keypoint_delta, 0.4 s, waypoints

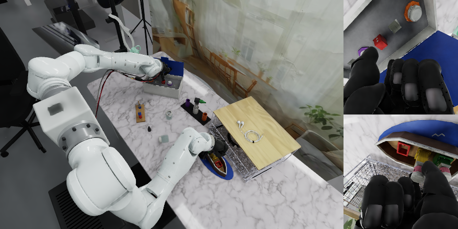R 225 875 421, -4 96 27, -100 -3 -1, 17, tips 6 -128 191, 19 -145 184, 11 -119 114, 15 -111 103, 21 -115 96. L -57 841 949, 0 100 0, 25 0 97, 33, tips -31 135 201, -23 167 201, -11 118 119, -7 114 105, 2 117 92. Camera 964, 0 80 60, 100 0 0

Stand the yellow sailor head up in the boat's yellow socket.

R502503501483499501516500501t500500500i500500500r500500500 L499500500501500505499500496t500500500i500500500l500500500
